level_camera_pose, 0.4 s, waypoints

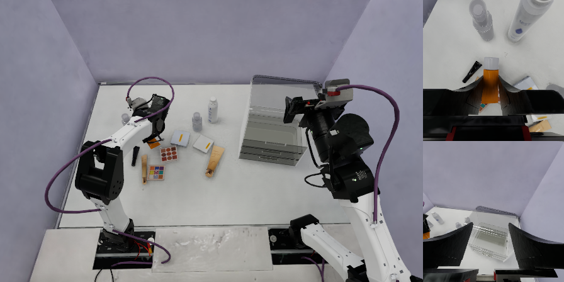R 256 501 447, -11 -7 99, 99 -5 11, 86. L -256 849 552, -49 72 48, 75 8 66, 32. Camera 940, 1 85 52, 100 -1 0
R564625362489493599599495511086 L436712388451572548575508566032

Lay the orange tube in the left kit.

L419715376479572566596501529000
